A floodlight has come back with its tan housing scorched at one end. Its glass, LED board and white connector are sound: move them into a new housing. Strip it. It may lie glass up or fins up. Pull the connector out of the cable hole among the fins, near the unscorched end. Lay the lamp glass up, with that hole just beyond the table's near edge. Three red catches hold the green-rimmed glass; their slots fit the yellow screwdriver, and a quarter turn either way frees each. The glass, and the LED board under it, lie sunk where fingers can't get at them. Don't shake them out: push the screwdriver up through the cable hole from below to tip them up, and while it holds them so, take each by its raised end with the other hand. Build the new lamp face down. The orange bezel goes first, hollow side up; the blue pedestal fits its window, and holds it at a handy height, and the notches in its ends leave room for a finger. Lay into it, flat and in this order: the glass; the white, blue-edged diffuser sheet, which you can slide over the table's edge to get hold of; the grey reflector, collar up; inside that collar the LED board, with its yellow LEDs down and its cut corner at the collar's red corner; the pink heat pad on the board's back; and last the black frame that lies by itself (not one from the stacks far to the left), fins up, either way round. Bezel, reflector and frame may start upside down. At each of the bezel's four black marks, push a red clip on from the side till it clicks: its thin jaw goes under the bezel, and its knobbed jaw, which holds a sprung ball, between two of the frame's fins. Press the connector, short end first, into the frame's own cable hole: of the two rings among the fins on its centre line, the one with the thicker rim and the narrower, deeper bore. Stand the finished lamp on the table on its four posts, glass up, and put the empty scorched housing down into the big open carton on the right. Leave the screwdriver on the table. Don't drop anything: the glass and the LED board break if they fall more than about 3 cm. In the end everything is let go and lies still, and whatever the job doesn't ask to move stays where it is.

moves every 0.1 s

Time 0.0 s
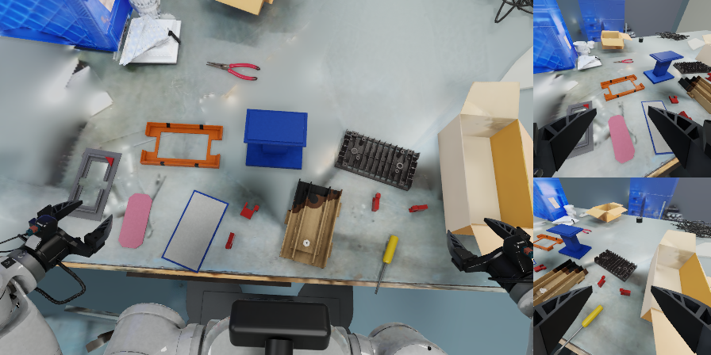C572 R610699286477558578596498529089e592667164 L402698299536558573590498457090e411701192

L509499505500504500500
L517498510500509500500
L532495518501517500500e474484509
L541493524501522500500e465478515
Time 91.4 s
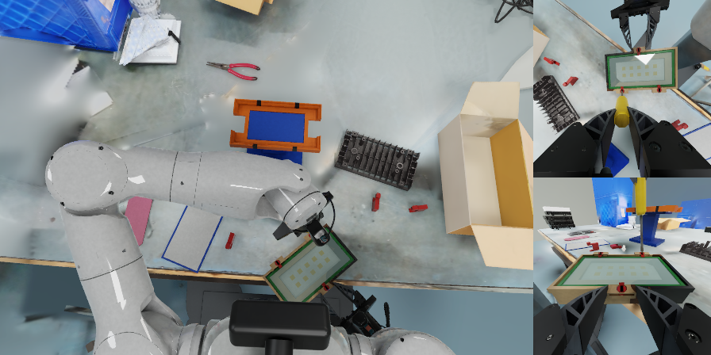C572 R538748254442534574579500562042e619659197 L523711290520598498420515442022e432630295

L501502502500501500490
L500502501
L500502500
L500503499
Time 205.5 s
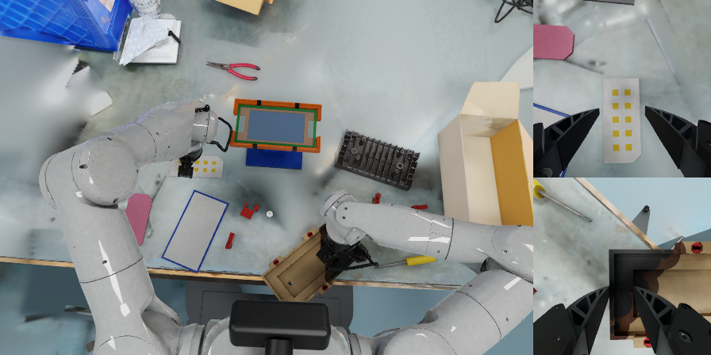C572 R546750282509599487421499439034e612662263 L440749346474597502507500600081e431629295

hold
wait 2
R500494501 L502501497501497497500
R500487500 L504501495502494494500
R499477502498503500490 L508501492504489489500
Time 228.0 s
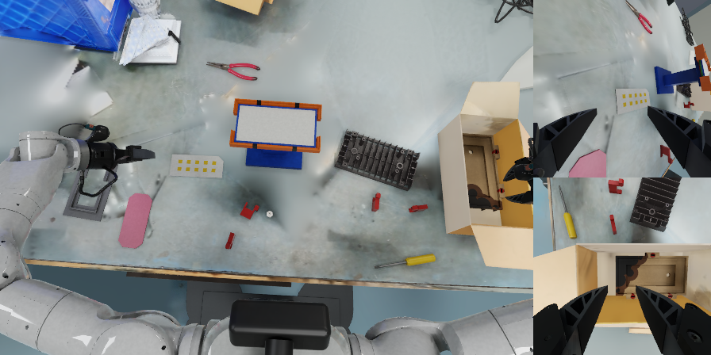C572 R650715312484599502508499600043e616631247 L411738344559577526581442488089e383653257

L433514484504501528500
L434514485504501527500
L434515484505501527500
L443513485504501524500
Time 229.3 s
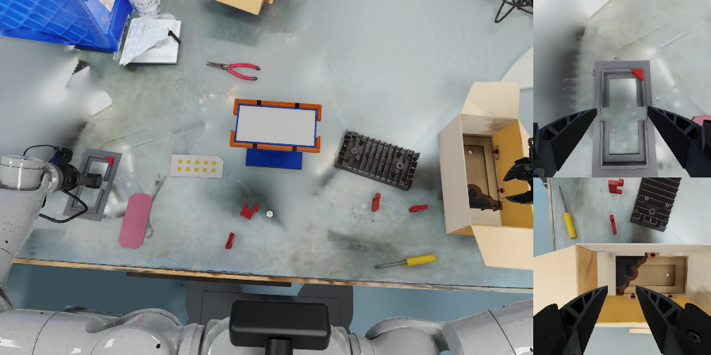C572 R650715312484599502508499600043e616631247 L368749335506594533598501482089e379654242

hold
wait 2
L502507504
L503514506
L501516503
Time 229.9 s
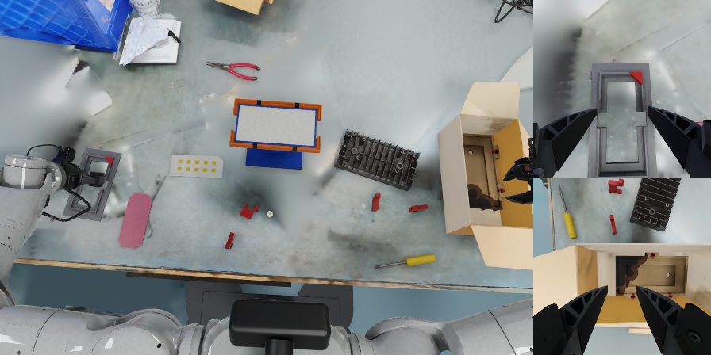C572 R650715312484599502508499600043e616631247 L370752337507594534598500482089e380654245

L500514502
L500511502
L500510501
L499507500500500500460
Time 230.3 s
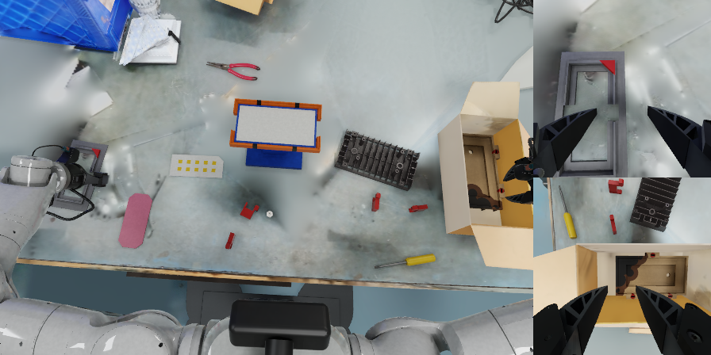C572 R650715312484599502508499600043e616631247 L370755338507594534598500481083e380654248

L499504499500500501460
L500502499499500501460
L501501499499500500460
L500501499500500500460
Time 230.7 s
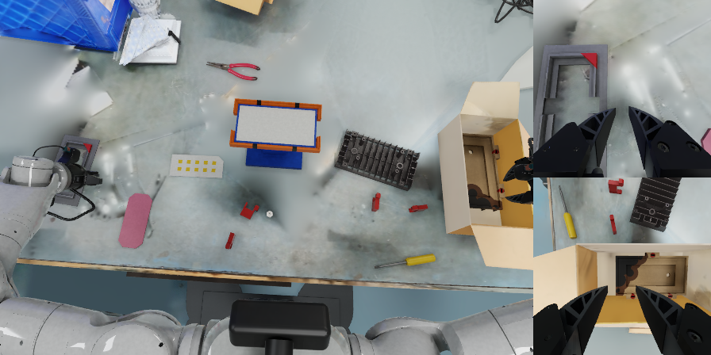C572 R650715312484599502508499600043e616631247 L370756338506594534598500481021e380654248

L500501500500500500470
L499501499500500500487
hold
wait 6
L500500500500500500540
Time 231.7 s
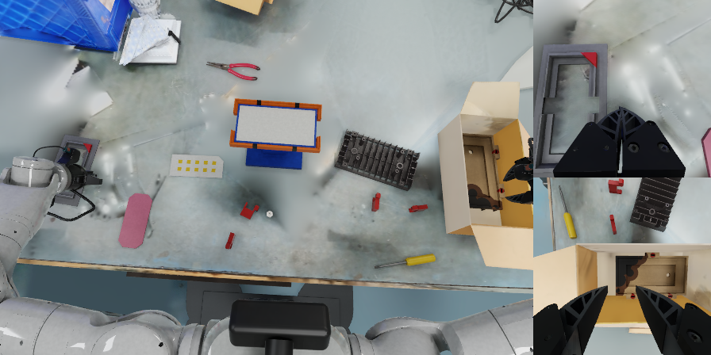C572 R650715312484599502508499600043e616631247 L370756338506594534598500481005e380654248

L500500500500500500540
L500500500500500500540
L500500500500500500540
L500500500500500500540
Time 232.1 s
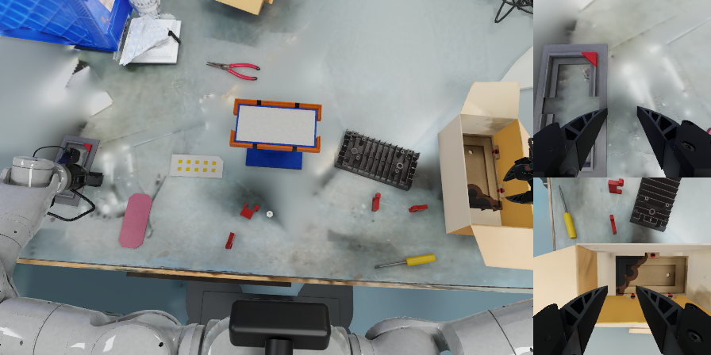C572 R650715312484599502508499600043e616631247 L370756338506594534598500481064e380654248

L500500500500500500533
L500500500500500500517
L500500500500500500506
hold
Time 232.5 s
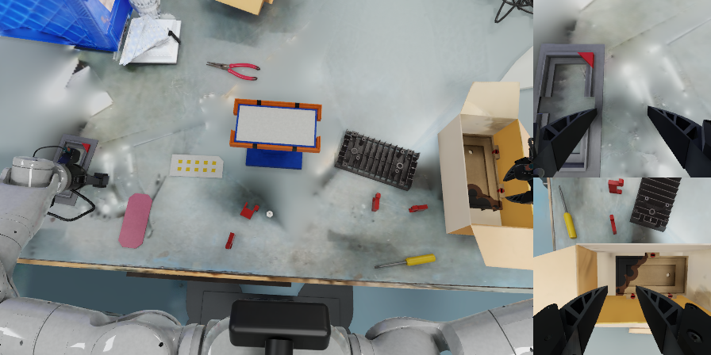C572 R650715312484599502508499600043e616631247 L370756338506594534598500481089e380654248

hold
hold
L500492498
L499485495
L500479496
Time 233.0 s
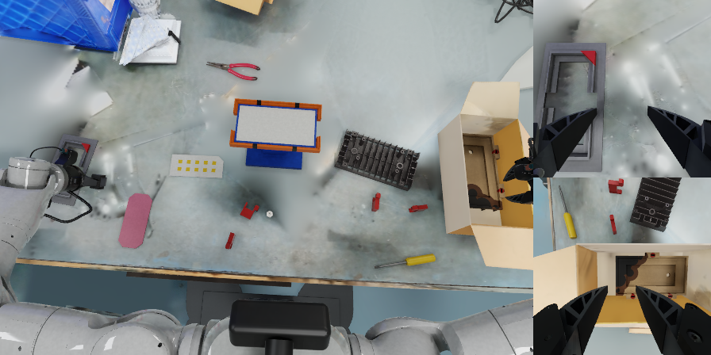C572 R650715312484599502508499600043e616631247 L369754336506594533598501481089e380654246

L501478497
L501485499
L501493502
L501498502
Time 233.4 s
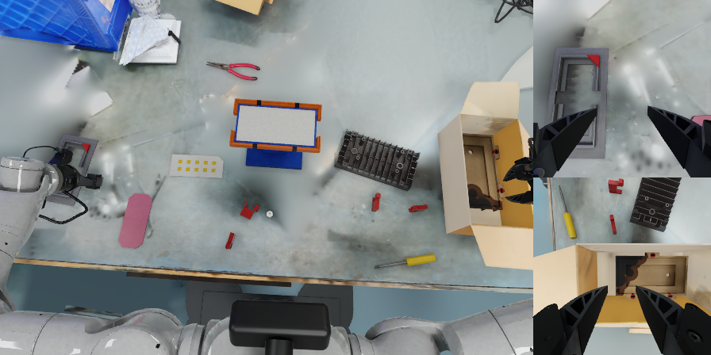C572 R650715312484599502508499600043e616631247 L369749335506594534598501481089e379654241

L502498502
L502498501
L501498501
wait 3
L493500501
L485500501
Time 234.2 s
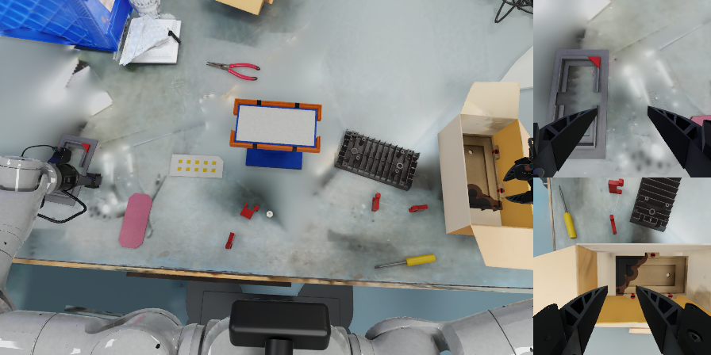C572 R650715312484599502508499600043e616631247 L367748335507594534598500481089e379654242

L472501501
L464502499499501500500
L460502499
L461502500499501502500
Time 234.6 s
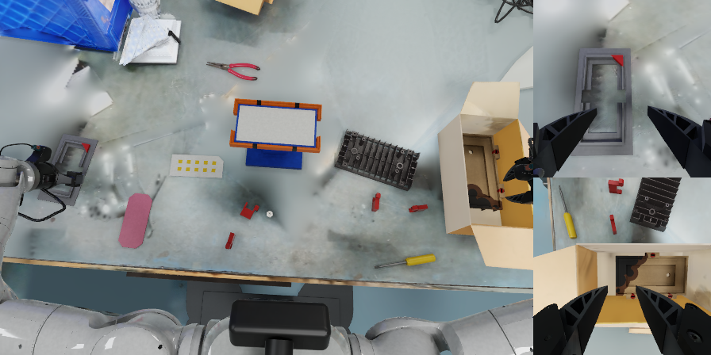C572 R650715312484599502508499600043e616631247 L354748337508593535598499480089e381653248

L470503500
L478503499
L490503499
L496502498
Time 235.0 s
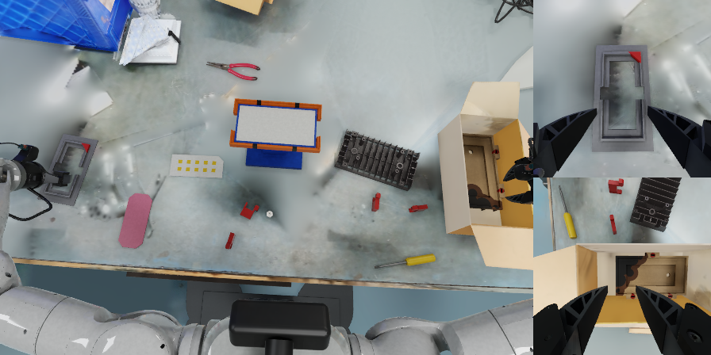C572 R650715312484599502508499600043e616631247 L346748337506594534598501480089e382654254

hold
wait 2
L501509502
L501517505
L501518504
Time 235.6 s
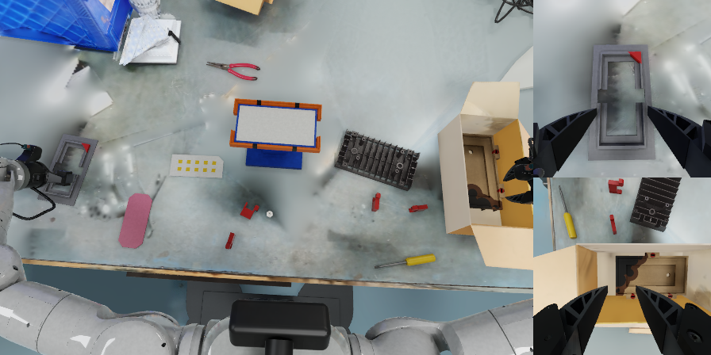C572 R650715312484599502508499600043e616631247 L347752338507594535598500480089e383655257

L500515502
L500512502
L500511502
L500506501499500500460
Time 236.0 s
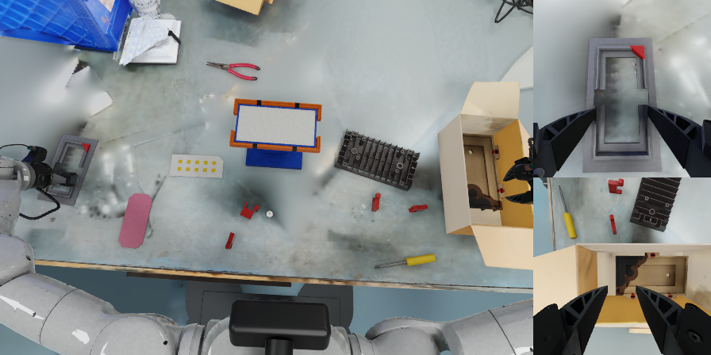C572 R650715312484599502508499600043e616631247 L347756339507594534598500480084e385657260

L500502501499500500460
L500500501500500500460
L500501500500500500460
L500501500500500500460
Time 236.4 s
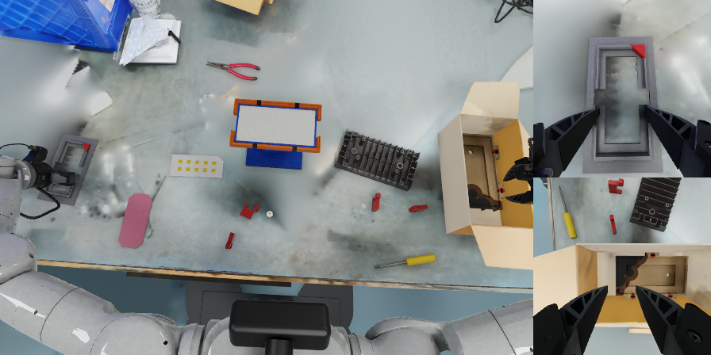C572 R650715312484599502508499600043e616631247 L347756339507594533598500479080e385657261

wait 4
L500493500
L501486500
L505476505501501499490
L510471511502503499490
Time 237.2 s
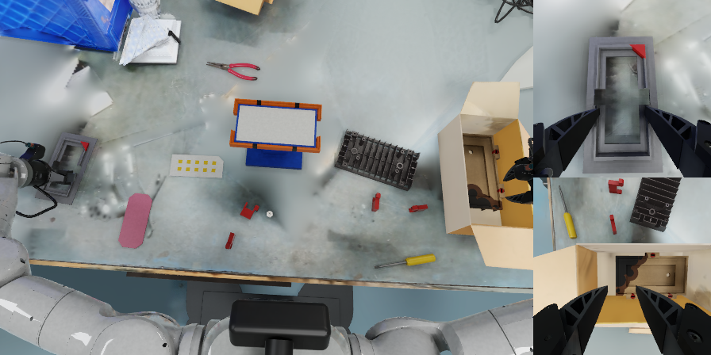C572 R650715312484599502508499600043e616631247 L348751340507594532598500478080e384655259

L525470524503507498490
L538471533503510498490
L549469541503513498490
L555466545503515497490
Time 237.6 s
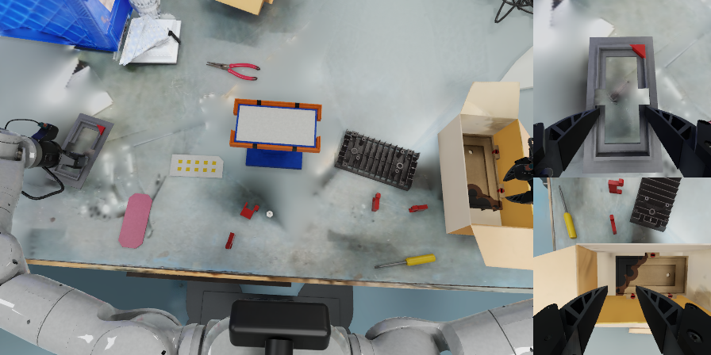C572 R650715312484599502508499600043e616631247 L364740351515593533593498464080e386651262

L559466544503515497490e509496518
L561467541503515498490e509497518
L565471536503516498490
L565473532502517499490
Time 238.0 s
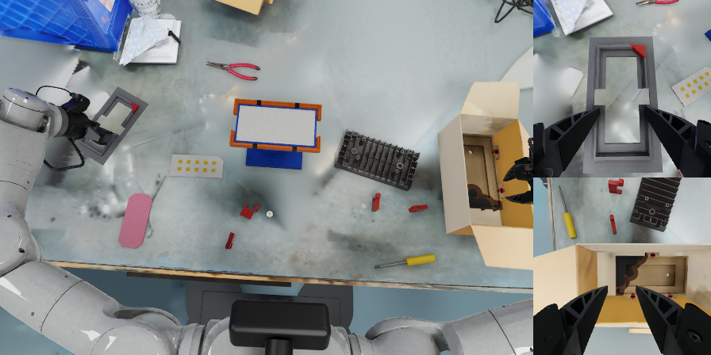C572 R650715312484599502508499600043e616631247 L389729365524592531583497445080e390649269

L567471531502517498490
L569471528502517499490
L570473524503517500490e517497521
L572473521503518499490e518499521
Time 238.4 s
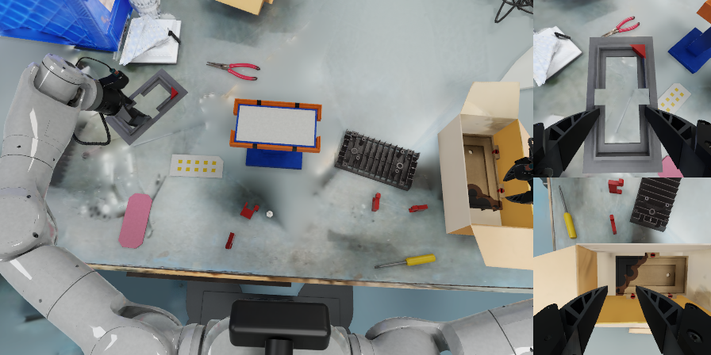C572 R650715312484599502508499600043e616631247 L416718374532591527568497426080e398646278

L574477515501518498490
L573480511501519500490
L574479507502519501490
L575479503502519501490
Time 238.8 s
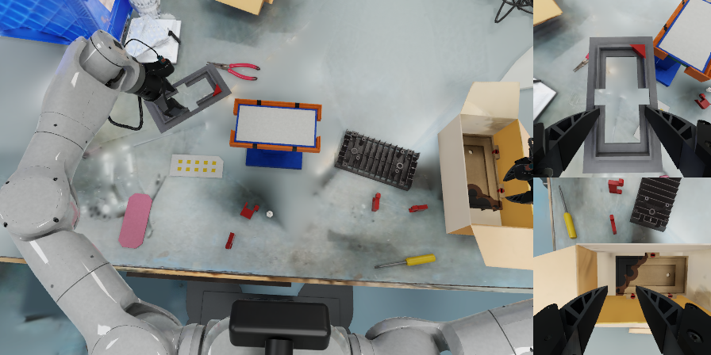C572 R650715312484599502508499600043e616631247 L445711376538591518547498412080e407644287

L577482497501521502490e526499520
L576484493501521503490e529501520
L578492487500521502490
L575497482500521503490
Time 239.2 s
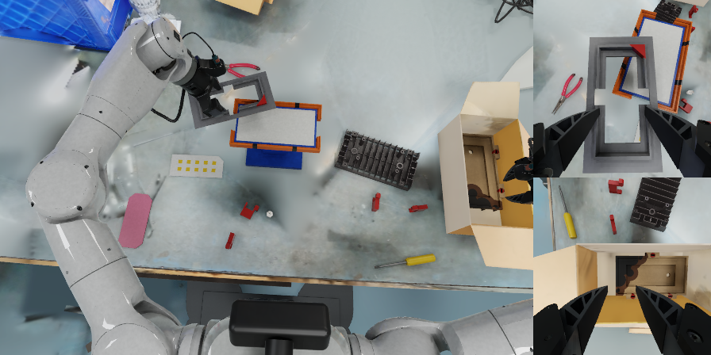C572 R650715312484599502508499600043e616631247 L471707372539592509523499403080e417643293

L570501478500520504490
L564504476500520504490
L549507479500516503490
L537509483500512503490
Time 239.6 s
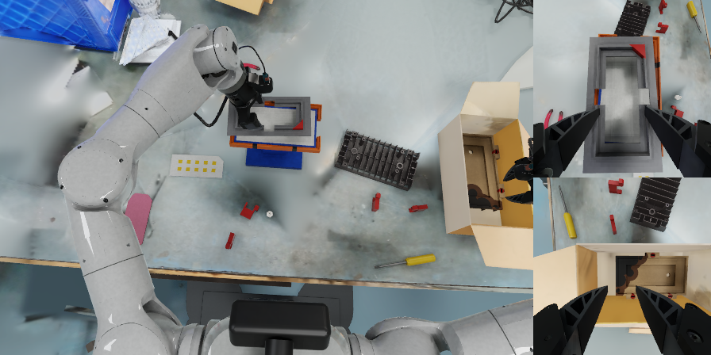C572 R650715312484599502508499600043e616631247 L497709362535594498496500400080e429642298

L520513491500507502490
L511516495501504501490
L502511499
L500504499
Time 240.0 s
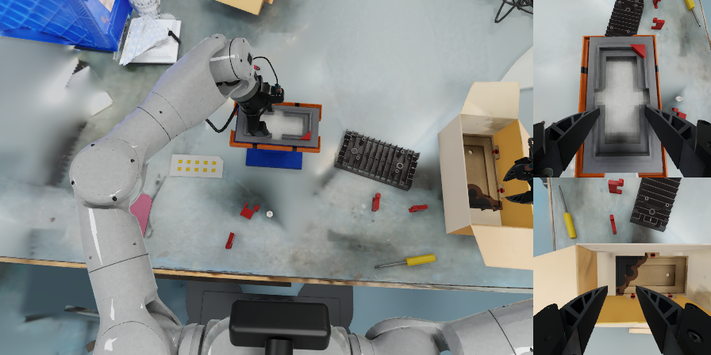C572 R650715312484599502508499600043e616631247 L501714359534594497490500400080e432643299

L498499501
L499499501
L499499502
L499499501
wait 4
L498501502
L497502503499499500490
L498502502
L501502499
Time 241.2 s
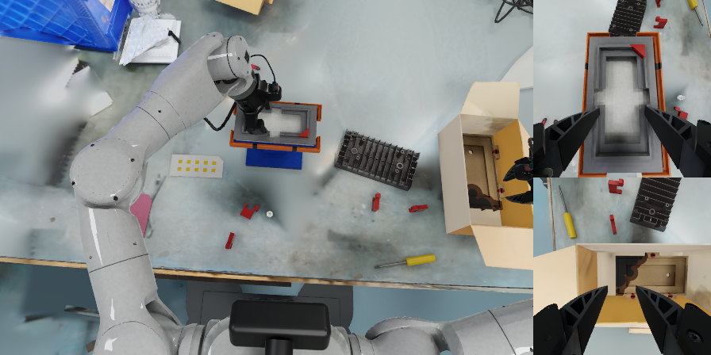C572 R650715312484599502508499600043e616631247 L500714361534594497492500400080e432644299

L502503498
L501504498
L501504499
L501504499
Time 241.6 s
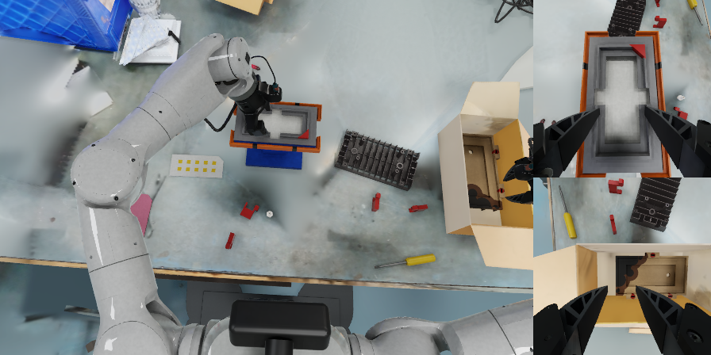C572 R650715312484599502508499600043e616631247 L500715360534594497491500400080e432644299

L501504499
L501504499
L500503500500500500514
L500502500500500500510
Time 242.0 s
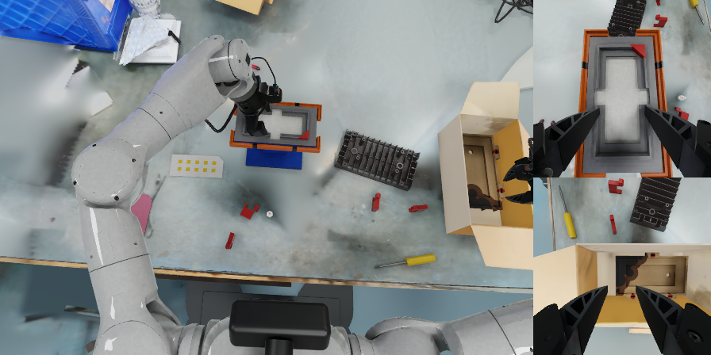C572 R650715312484599502508499600043e616631247 L500716360534594497491500400080e432644299

L501501499500500500509
L501501499
hold
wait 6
L497493500
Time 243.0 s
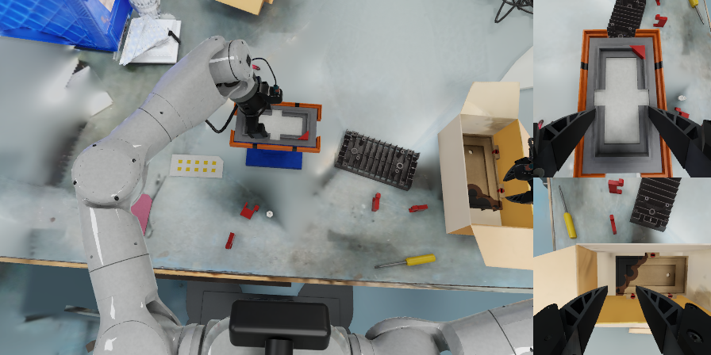C572 R650715312484599502508499600043e616631247 L501716360533594497491500400089e432645299

L494486501
L487474499500500500495
L482467497501500500495
L470468494502500501500
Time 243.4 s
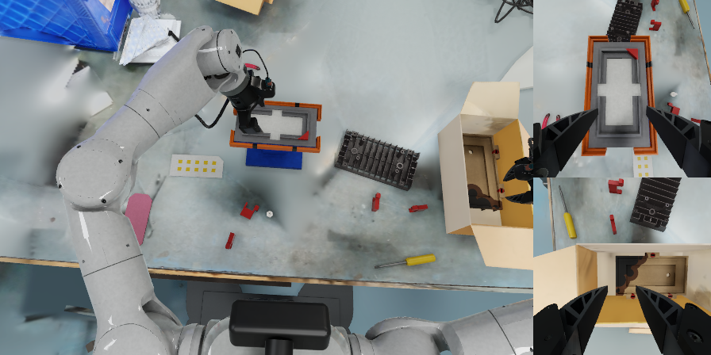C572 R650715312484599502508499600043e616631247 L496708359534594496491499400085e429641297

L462473489502500502500
L455492486502499502500
L453507485
L451529483
